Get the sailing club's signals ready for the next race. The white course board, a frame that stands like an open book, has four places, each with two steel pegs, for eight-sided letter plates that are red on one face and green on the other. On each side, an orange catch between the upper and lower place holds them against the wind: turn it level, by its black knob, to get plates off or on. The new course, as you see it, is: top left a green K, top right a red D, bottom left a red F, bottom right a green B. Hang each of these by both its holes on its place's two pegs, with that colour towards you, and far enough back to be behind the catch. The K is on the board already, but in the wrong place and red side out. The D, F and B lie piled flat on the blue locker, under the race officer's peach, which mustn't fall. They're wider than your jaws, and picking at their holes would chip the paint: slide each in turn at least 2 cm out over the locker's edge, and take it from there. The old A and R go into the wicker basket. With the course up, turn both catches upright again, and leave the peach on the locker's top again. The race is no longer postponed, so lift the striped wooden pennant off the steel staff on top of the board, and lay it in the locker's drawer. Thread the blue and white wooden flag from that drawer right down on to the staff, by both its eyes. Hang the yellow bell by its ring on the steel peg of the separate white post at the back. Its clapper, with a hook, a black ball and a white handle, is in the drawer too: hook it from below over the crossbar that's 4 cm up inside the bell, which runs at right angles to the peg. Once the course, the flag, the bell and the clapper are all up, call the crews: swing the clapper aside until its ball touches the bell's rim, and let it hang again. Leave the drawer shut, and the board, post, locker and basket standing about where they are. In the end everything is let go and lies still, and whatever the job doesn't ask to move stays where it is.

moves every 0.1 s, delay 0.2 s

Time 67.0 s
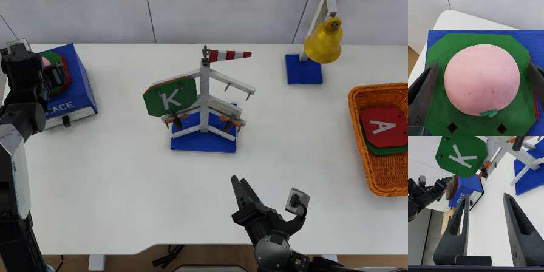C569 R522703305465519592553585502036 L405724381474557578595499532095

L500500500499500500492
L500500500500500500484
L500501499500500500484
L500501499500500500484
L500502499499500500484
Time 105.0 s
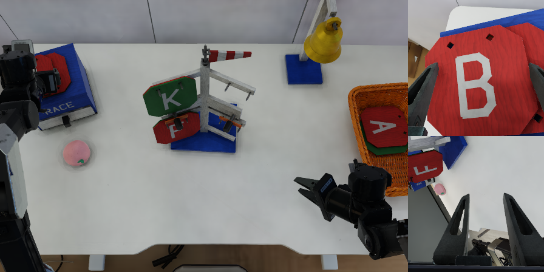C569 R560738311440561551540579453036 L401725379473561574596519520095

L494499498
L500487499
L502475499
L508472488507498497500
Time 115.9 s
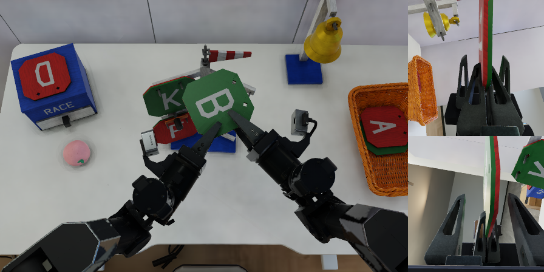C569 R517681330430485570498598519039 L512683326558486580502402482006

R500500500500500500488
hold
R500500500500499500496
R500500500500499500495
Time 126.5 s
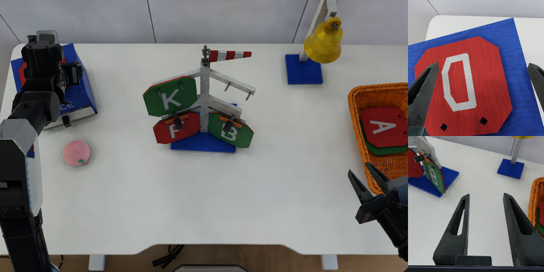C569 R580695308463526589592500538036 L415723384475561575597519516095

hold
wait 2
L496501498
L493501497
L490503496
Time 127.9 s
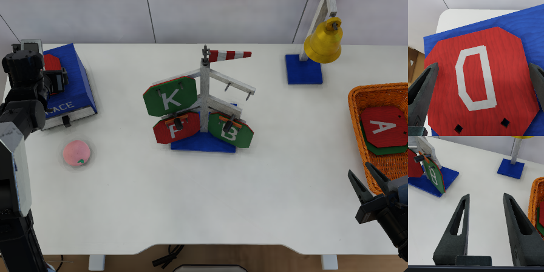C569 R580695308463526589592500538036 L406727381476561575597519515095

L480499493
L488499495
L494500497
L500488499
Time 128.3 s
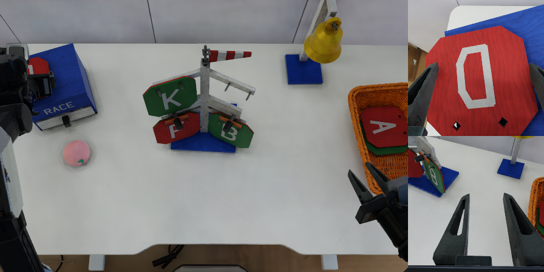C569 R580695308463526589592500538036 L399727379476561575597519516095

L502475499
L508471487507497497500
L513471476514494495500
L519486462515493493500
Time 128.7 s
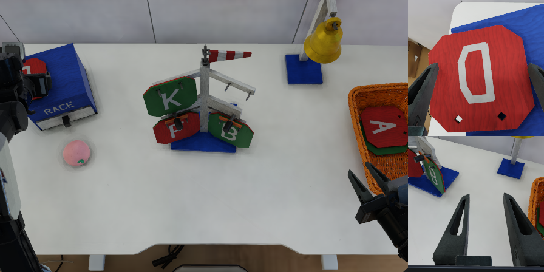C569 R580695308463526589592500538036 L397723377475561575597518518095

L521495458515493492500
L517500464512495494500
L513501472508496496500
L506500486504498498500
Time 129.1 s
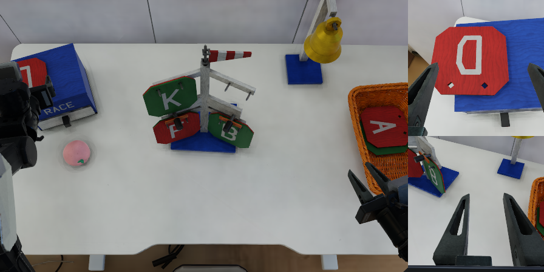C569 R580695308463526589592500538036 L403716367472547584596505529095

L504500494
hold
hold
L500498499
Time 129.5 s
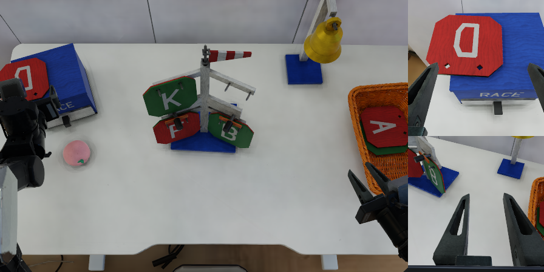C569 R580695308463526589592500538036 L406717360471543586595500532095

hold
hold
hold
hold
hold
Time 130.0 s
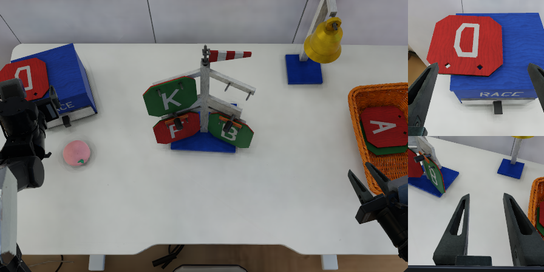C569 R580695308463526589592500538036 L406717360471542586595500532095

L496500499500505504460
L493500497500510509460
L484502495500515516460
L479504495501519521467
L476506495502520523480
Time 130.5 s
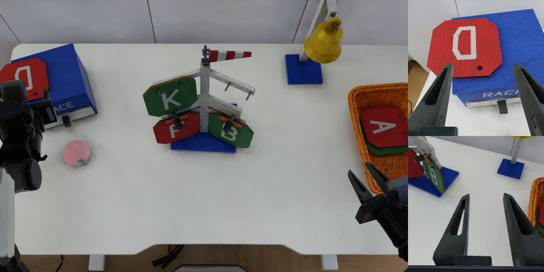C569 R580695308463526589592500538036 L406716360478540589597510520058

L475510495503521524492
L476512496504520525500
L474512497505518526500
L477513496507518527500
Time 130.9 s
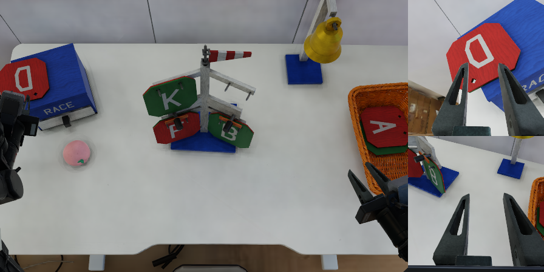C569 R580695308463526589592500538036 L399716358495530595589544490032

L476513496508517527500
L477515496509515527500
L478516496510514527500
L480516497512513528500
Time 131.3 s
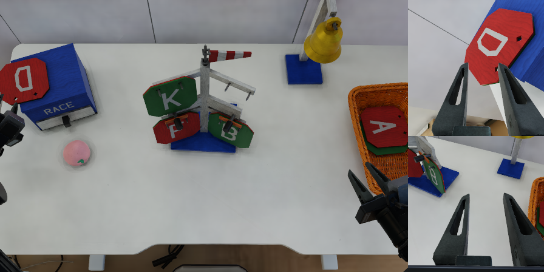C569 R580695308463526589592500538036 L392720357512521597559577476032

L480517497512512528500
L484517500510509525500
L487516503510506522500
L496511513507504515500
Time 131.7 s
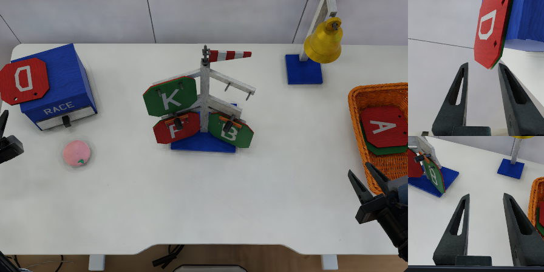C569 R580695308463526589592500538036 L387724355523514596522596481032

L501510521503502508500
L506506526502502504500
L508504527
L507505524
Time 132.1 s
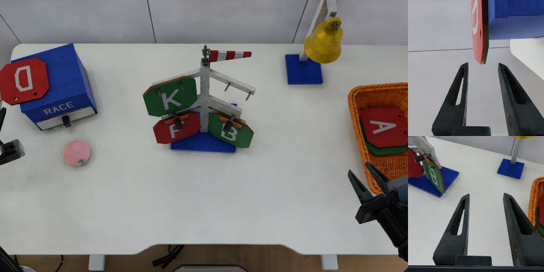C569 R580695308463526589592500538036 L384729359525511596499599489032

L507504522
L503503513
L501502506
L499502501
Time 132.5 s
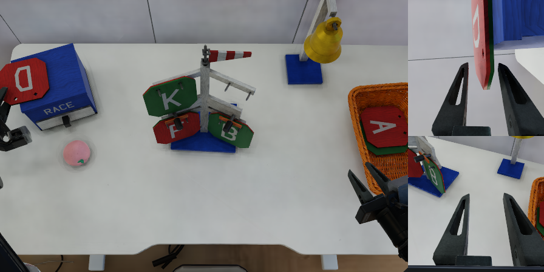C569 R580695308463526589592500538036 L387730368527510596497600491032

L499502501
L499502501
L499502501
hold
hold
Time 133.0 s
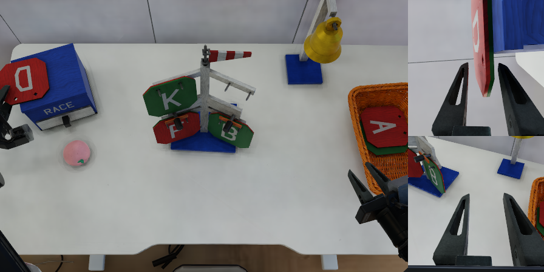C569 R580695308463526589592500538036 L387730369527510596497600491032

L500498500500500500467
L500497500500500500467
L500494500500500500480
L500498500498499499493
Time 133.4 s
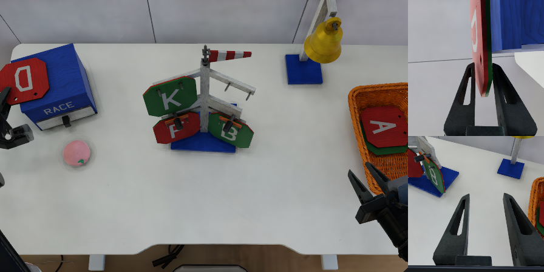C569 R580695308463526589592500538036 L387729369527509596497600491013

L500501499498500499494
L500501499498500499494
L500501499499500500494
hold
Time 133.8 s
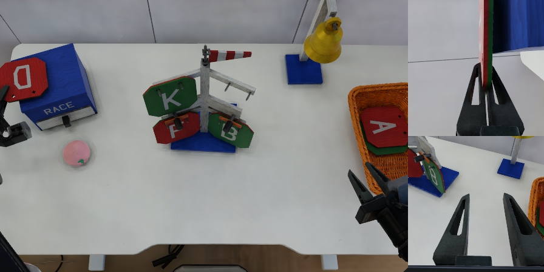C569 R580695308463526589592500538036 L387727370527509596497600491006

hold
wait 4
R500500500500500500510 L501490499
R500500500500500500510 L501479500
R500500500500500500506 L512470504499496495494
